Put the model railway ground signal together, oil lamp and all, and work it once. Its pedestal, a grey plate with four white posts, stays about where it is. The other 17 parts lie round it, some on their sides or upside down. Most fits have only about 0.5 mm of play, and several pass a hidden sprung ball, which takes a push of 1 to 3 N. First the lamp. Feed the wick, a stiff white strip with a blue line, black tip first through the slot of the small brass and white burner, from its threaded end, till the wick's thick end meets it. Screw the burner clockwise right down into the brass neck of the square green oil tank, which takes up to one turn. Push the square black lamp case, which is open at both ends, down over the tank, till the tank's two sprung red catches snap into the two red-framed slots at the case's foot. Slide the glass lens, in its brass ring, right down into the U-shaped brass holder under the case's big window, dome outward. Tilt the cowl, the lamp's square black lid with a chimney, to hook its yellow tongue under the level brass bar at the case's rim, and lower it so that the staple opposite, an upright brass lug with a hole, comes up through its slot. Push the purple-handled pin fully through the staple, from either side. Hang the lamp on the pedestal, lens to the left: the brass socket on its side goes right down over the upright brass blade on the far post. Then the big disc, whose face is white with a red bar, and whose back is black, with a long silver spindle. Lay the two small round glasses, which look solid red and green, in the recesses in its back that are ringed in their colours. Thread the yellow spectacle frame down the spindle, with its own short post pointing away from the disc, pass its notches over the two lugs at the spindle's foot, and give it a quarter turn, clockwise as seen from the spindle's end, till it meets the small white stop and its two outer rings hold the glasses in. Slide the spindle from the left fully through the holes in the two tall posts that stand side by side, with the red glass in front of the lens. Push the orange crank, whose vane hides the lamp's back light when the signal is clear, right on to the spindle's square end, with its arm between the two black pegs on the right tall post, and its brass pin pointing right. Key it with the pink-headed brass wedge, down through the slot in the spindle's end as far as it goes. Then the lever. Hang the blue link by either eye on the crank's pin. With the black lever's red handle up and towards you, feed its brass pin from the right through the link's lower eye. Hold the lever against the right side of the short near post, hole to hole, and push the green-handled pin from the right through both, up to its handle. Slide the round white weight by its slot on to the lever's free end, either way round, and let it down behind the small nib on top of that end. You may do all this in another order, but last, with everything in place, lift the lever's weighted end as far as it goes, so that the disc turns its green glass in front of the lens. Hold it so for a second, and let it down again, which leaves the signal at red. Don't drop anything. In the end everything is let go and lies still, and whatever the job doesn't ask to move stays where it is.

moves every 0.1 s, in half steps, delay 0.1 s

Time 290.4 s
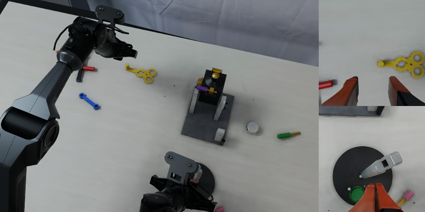C565 R522701287541582539585480452000 L466694390514593535594499466034

R503470495498520517500 L520566499488504503500
R503472495497520515500 L518560500490504502500
R503474495497518513500 L516552500492502502500
R499470496496520517500 L513532495494502501500
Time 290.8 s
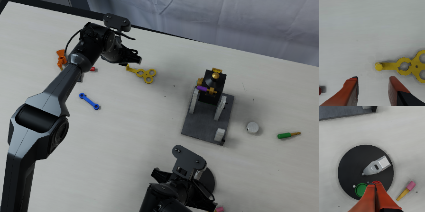C565 R521698287537587533581486443000 L468704392512594531594499466034

R497468497497522521500 L513516493
R499470496497520521500 L511504493
R502484500498516517500 L509502494
R504496501499512513500 L508504492
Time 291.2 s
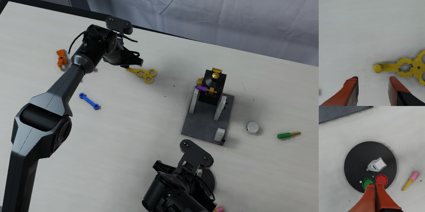C565 R520695287531591527575494434000 L469705392512595530594499465034

R505504505499512513500 L508504492
R502508508499510515500 L506504492
R501510506499510513500 L502504493
R500506502500506508500 L501504496
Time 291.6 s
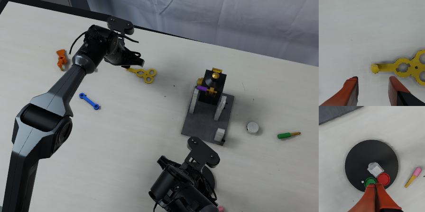C565 R520696289526593525571499430000 L469705391512595530593499464034

R501504498 L499504496
R503502497 L499504496
R503502495 L499502496
R503502495
R503502495
R503502495
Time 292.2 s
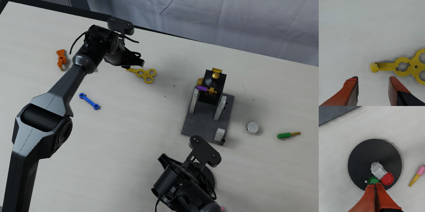C565 R520696289525594524571499429000 L469706391512595529593499465034

hold
hold
hold
hold
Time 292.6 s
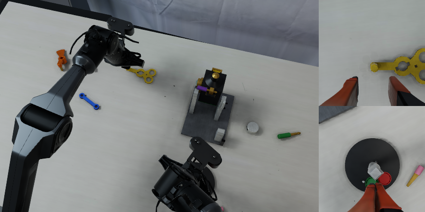C565 R521697288526594524571499429000 L469706391512595529594499465034

hold
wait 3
R486510477491498504500
R474520453482496509500
R461524433474494512500
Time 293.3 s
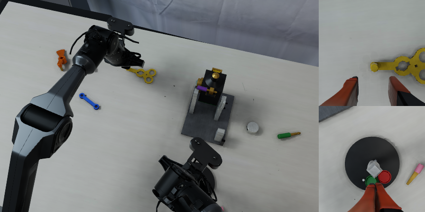C565 R520698286523595520570498428000 L469706391512595529594499465034

R454522423472490513500
R454520419470488513500
R458518413470486511500
R462514410468484512500
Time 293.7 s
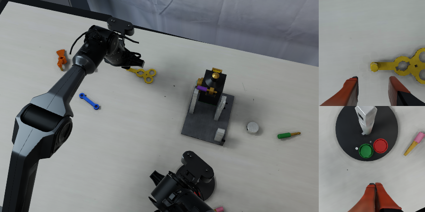C565 R512701273514599507573494432000 L469706391512595529594499465034

R469510421471484509500
R474506426474474510500
R477504429476464512500
R484502436480456511500
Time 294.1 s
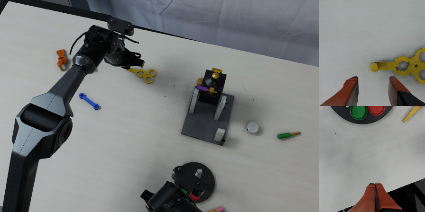C565 R506702260506600493583491445000 L469706391512595529594499465034

R486500444482452512500
R493498452486452512500
R494498458491450513500
R497498464493450512500
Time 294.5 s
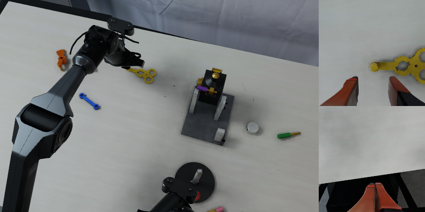C565 R506701253502599488593494465000 L469706391512595529594499465034

R497498470495448514500
R498498474497448513500
R498498476499448515500
R499498480501450514500
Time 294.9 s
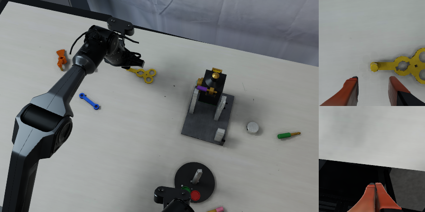C565 R507701248499599485600500491000 L469706391512595529594499465034

R500498482501450514500
R500498484503450514500
R500500484503448514500
R501500485505448513500
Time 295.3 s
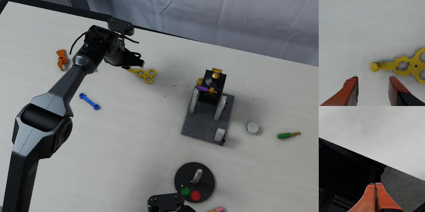C565 R509700246495599486597508521000 L469706391512595529594499465034

R501500485505448513500
R501500487505448511500
R503500489507450511500
R503500489507450511500
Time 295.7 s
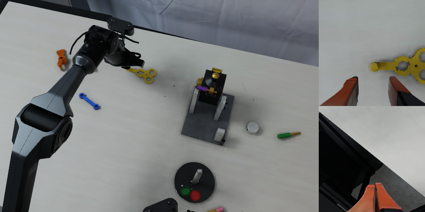C565 R511700244492599487587513547000 L469706391512595529594499465034

R503500489507450513500
R502500491507448513500
R502500493509448512500
R503500495509448510500
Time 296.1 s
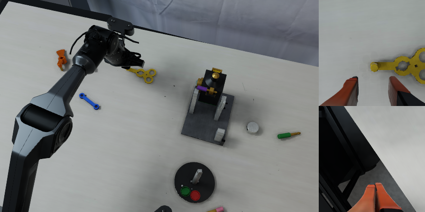C565 R513701243489599488570516570000 L469706391512595529594499465034

R505500495511450510500
R505502497511450510500
R505502497511450510500
R504504501512450507500
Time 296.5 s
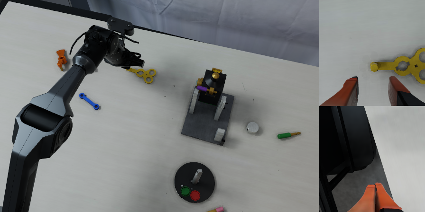C565 R514701242487599490548515587000 L469706391512595529594499465034

R505504503512450507500
R506504507512450505500
R508504508514450505500
R509506512514450505500
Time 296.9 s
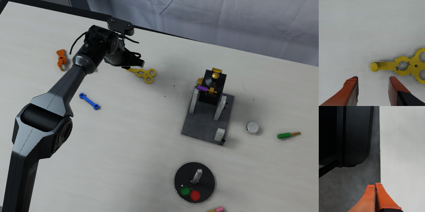C565 R516702243486599492523511597000 L469706391512595529594499465034

R510506516515450503500
R510508522516450500500
R509510527516450498500
R510514541517450496500
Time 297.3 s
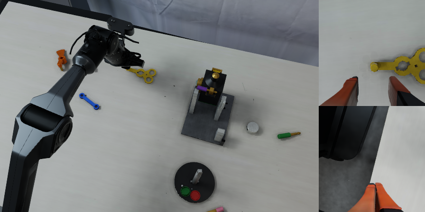C565 R517703247486599496496504600000 L469706391512595529594499465034

R511518553518452491500
R511524569515464486500
R508526584514478482500
R506526593514488482500
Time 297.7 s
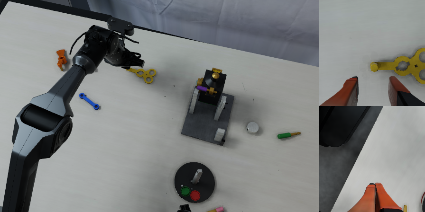C565 R519707257493600501479497598000 L469706391512595529594499465034

R506530593512496483500
R508532593510502483500
R509532588510506483500
R506524566507506488500
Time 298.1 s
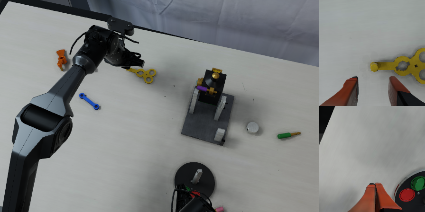C565 R521711269502600506479495598000 L469706391512595529594499465034

R507522556507506488500
R508522550506506490500
R507522548504504491500
R506520544504504493500
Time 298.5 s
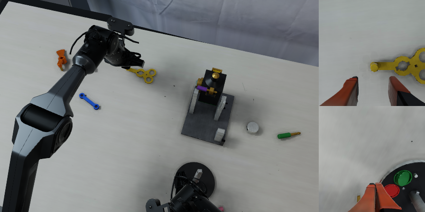C565 R522714277508599508483493598000 L469706391512595529594499465034

R505516536505502495500
R504514532503502495500
R503512528
R502510526503502495500
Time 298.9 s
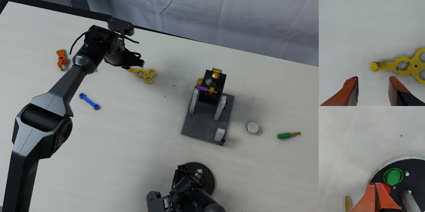C565 R523716281510599509484493598000 L469706391512595529594499465034

R502510526
R502510526
R501508520
R500506516
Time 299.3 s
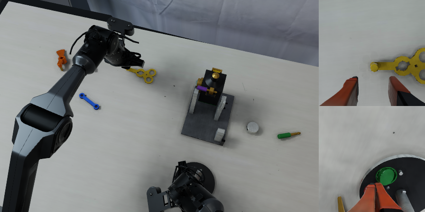C565 R524717283512599510485492599000 L469706391512595529594499465034

R499504513
R498504511
R498504511
R498504511
R500502508
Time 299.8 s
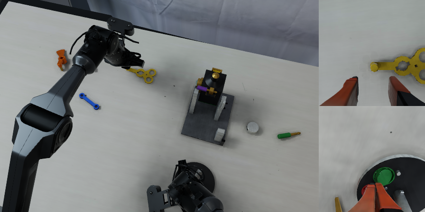C565 R524718284512599510485492599000 L469706391512595529594499465034

R499502504
hold
hold
hold
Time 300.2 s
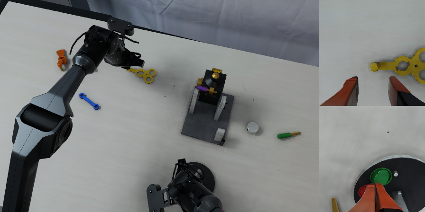C565 R524718285512599510485491598000 L469706391512595529594499465034

hold
R500502500
R500506500
R500508500
R500510502501500498500
R502510500
R501510498
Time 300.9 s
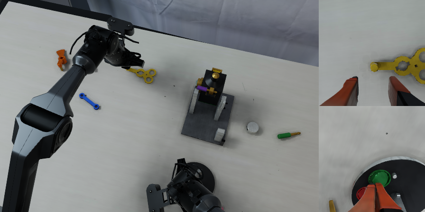C565 R524719285512599511485491598000 L469706391512595529594499465034

R501510496
R500510492
R502510489
R503510489
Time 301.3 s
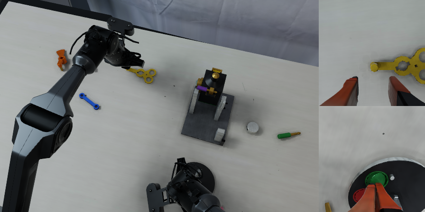C565 R524720286512599512485490598000 L469706391512595529594499465034

R505510488
R505510486
R503510487
R503512487
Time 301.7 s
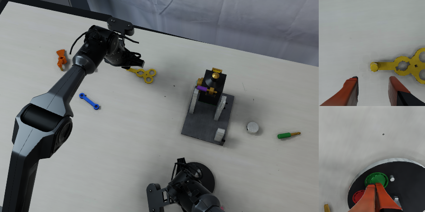C565 R524720286512598513485489598000 L469706391512595529594499465034

R505512486
R505512486
R505514486
R505514486495500497500
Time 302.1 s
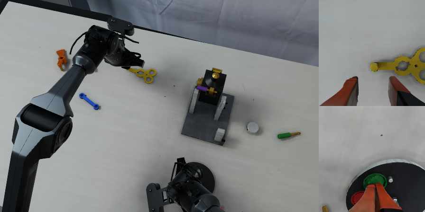C565 R523721287511598513485489598000 L469706391512595529594499465034

R507514486495500497500
R506514484495500497500
R504514485493500498500
R504516485493500498500
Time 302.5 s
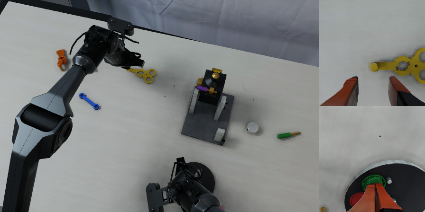C565 R523721287511598514485488598000 L469706391512595529594499465034

R506514484493500496500
R506514484495502497500
R506514484495502497500
R506514484495500497500
R507512486495500497500
R509512486493502496500
R509512486493502496500
R500500500500500500500
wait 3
R502502493495500497500
R504502491493502496500
R503502489493502496500
R505504486495500495500
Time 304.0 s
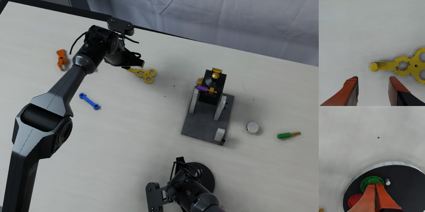C565 R523721287511598513485488598000 L469706391512595529594499465034

R506504484
R510504481
R509504479495502497500
R510506475495502497500
R512504474
R512504474
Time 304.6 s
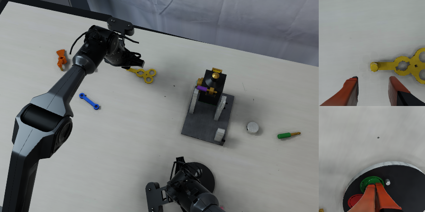C565 R523721287511598514485488598000 L469706391512595529594499465034

R512504474493500498500
R511504477493500496500
R511504477493500496500
R511504477493502496500
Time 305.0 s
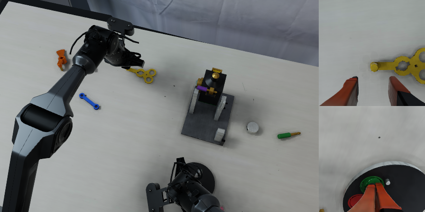C565 R523721287510598515485487598000 L469706391512595529594499465034

R511504477493502496500
R511504477493502496500
R511504477493502496500
R511504477493500496500
R514504472493500496500
R517504467494502493500
R517502467494502493500
R515502470495502495500
R514502472493502496500
R515502476493502496500
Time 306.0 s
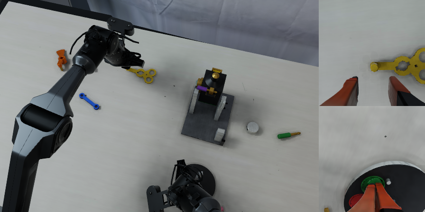C565 R523721285511598515484487598000 L469706391512595529594499465034

R513502478493502496500
R513502478493502496500
R513502478493502496500
R511502479495502495500
R512502481495502495500
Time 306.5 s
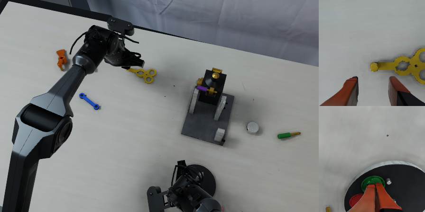C565 R524721285511598514484487598000 L469706391512595529594499465034

R510502483495502495500
R509502486495502497500
R509502487495502497500
R504490493498500499500 L514506482492496494495
R500478498 L530512462487492489495
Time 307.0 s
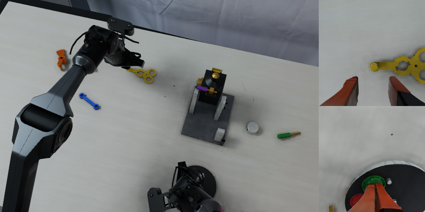C565 R525721284512598513484489598000 L470707390513595527594497466031

R500464498 L543516440480486484500
R497452503 L555514429475484481500
R490448511505500505500 L553510438479486480500
R485434516510498508500 L548508437477484481500
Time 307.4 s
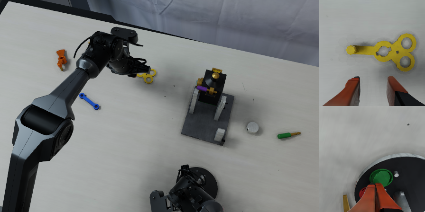C565 R527718280516598508485494599000 L476710380519597518595486473030

R483424516513496509500 L547508431475484483500
R483424516513496509500 L543506438478484485500
R492422500513496509500 L544504434476484485500
R498418484513494511500 L545504430474482486500
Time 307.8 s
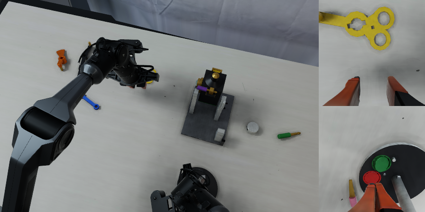C565 R528708279514598511485491598000 L483713368527596506596474486030

R501426479513494509500 L538502435476484487500
R513438468513498513500 L539502431474484488500
R524444461518502514500 L538502427472482488500
R525450465518502516500 L533500434475484490500
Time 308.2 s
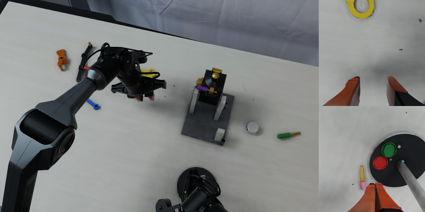C565 R532700271510598515484487598000 L489715357533594496594467500030

R521450487521512518500 L536498429473482490500
R519450504522522522500 L537498425470482489500
R515456513521524520500 L532498435475484492500
R517458520522528522500 L531496431473482492500
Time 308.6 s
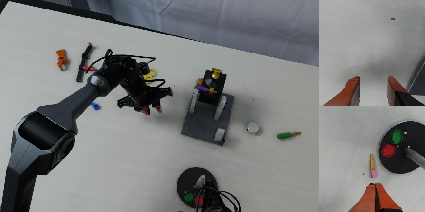C565 R536696268506598521493480598000 L494716346538592487592464512030

R518456524522530522500 L531494425471480493500
R512458526521526520500 L526494436476484494500
R511456528524526521500 L527492432474484494500
R516452531526530523500 L528492427469480493500
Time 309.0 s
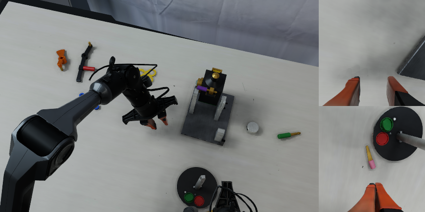C565 R541692268502596526511474596000 L498716333543588477589464528030

R511456530523526519500 L522492439474484496500
R514454532526528521500 L525492434472482496500
R516450533528530522500 L525490426468480497500
R511454530525524519500 L520490438475484498500
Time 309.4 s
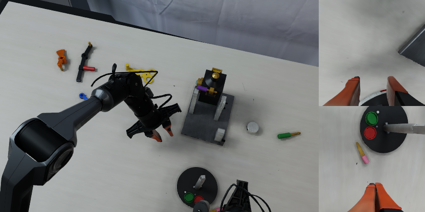C565 R545689269500594533528468590000 L501715322547583469585468543030

R516452531525526519500 L521490433471484499500
R520448532528532520500 L521488427467482498500
R515452529525526519500 L516490440473484498500
R517448529527528518500 L518490432471484499500
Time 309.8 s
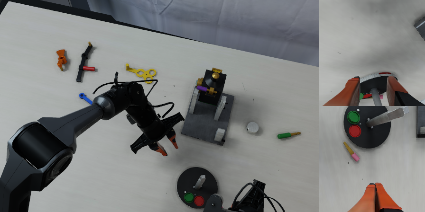C565 R548685271500592539542464583000 L504714312550578463580474554030

R524444529529530520500 L519490425467480500500
R517450527527524516500 L515492443475486500500
R521448528529526518500 L518492440472482503500
R527442526531530519500 L520492431468480504500
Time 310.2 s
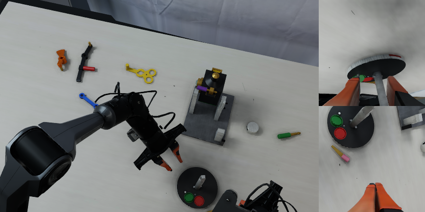C565 R551682272500589546556462574000 L506713301553572456575483564030

R531436527534534521500 L524506422466478504500
R533434525534534521500 L530520419468478506500
R524442523529528516500 L527524440476484504500
R528440522530528515500 L517516469486490503500
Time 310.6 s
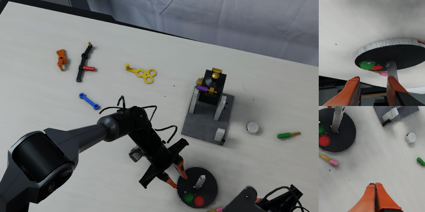C565 R556677273502584555571461558000 L510714287556566450568497573030

R534434521535532516500 L508510490494494501500
R540426519540538519500 L500510498497496503500
R543424516540538519500 L498510500
R544424512540538519500 L500510498
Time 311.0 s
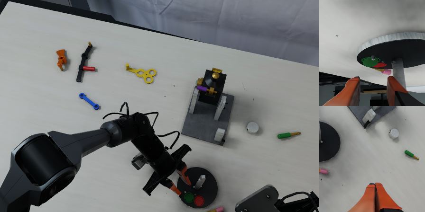C565 R562672274507577563584462538000 L511714285557565450567498574030

R546424510539538517500 L500510498
R543424508539538517500 L500508498
R545424506539538515500 L498506500
R546422503541538515500 L498504500
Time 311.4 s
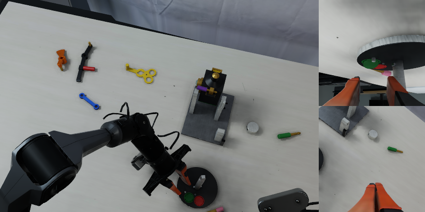C565 R569666273515569571594469511000 L511715285557565450567499575030

R549418498542538512500
R550416496544538510500
R551414492544538510500
R551416490543538508500
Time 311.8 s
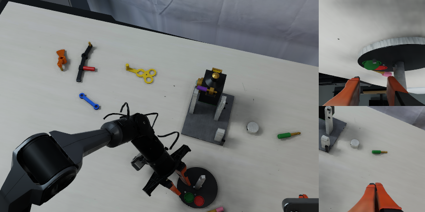C565 R576659271526560576596477485000 L511715285557565450566500575030

R550416486543538508500
R550416486543538508500
R553416483543538506500
R556420484539538507500
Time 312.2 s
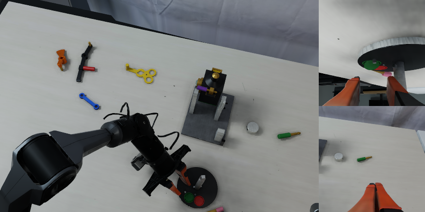C565 R582655269537553577593487464000 L511715285557565450566500575030

R558422486537538508500
R557450507523532509500
R553474524509522510500
R546486530502514508500
